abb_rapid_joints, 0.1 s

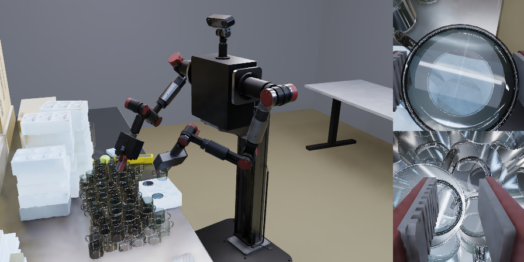R joints 140 -94 -123 -78 10 95 28, 544 -113 179, 50 6 -86, 12 -99 0, 22. L joints -89 -111 144 -95 -11 77 37, 327 -98 121, 1 -67 -74, -100 0 -1, 54. Torso joints 650. Base. Camera 1165 1459 964, -52 -78 -34, -83 55 0
T_ROB_R: MoveAbsJ [139.9,-94.5,-123.1,-78.3,10.2,95.5,27.7], vmax, fine, tool0;
T_ROB_R: g_MoveTo 21.6;
T_ROB_L: MoveAbsJ [-88.6,-110.9,144.3,-95.4,-11.3,77.0,37.5], vmax, fine, tool0;
T_ROB_L: g_MoveTo 54.3;
Set_torso [649.6];
Set_base [0.0,0.0,0.0];

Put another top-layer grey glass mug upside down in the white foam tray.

T_ROB_R: MoveAbsJ [139.7,-94.3,-123.1,-78.1,10.2,95.0,27.7], vmax, fine, tool0;
T_ROB_R: g_MoveTo 21.7;
T_ROB_L: MoveAbsJ [-88.5,-110.6,144.1,-95.3,-11.5,76.7,37.8], vmax, fine, tool0;
T_ROB_L: g_MoveTo 43.9;
